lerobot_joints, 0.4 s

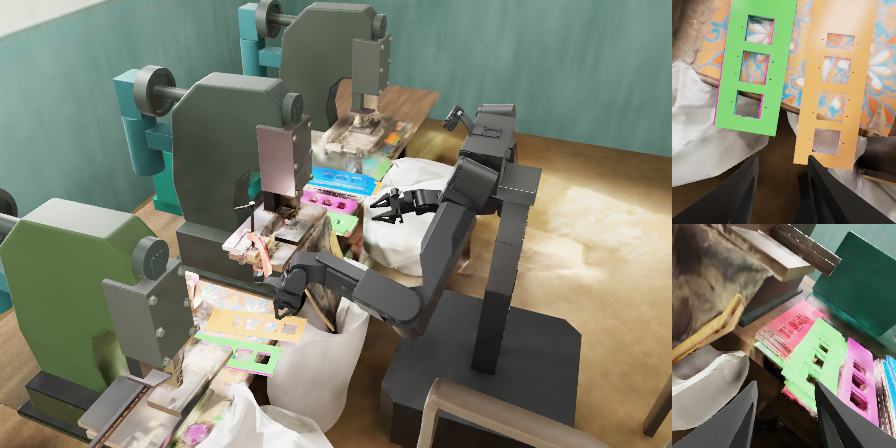R joints 9 21 33 -118 15 -5 30, 345 -78 145, 90 35 -28, 44 -79 44, 45. L joints 17 -55 -21 94 54 33 -72, 422 474 135, 35 14 -93, 32 -95 -2, 38. Camera -181 1524 1246, 32 -76 -56, -92 -38 0
{"right_j1.pos": 9.4, "right_j2.pos": 21.3, "right_j3.pos": 33.0, "right_j4.pos": -118.4, "right_j5.pos": 14.6, "right_j6.pos": -5.3, "right_j7.pos": 30.0, "right_grip.pos": 45, "left_j1.pos": 17.3, "left_j2.pos": -55.0, "left_j3.pos": -20.5, "left_j4.pos": 94.3, "left_j5.pos": 53.9, "left_j6.pos": 33.4, "left_j7.pos": -71.7, "left_grip.pos": 38}

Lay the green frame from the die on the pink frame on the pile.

{"right_j1.pos": 9.4, "right_j2.pos": 21.3, "right_j3.pos": 33.0, "right_j4.pos": -118.4, "right_j5.pos": 14.6, "right_j6.pos": -5.3, "right_j7.pos": 30.0, "right_grip.pos": 46, "left_j1.pos": 16.3, "left_j2.pos": -55.4, "left_j3.pos": -20.5, "left_j4.pos": 94.8, "left_j5.pos": 54.3, "left_j6.pos": 32.8, "left_j7.pos": -71.6, "left_grip.pos": 39}
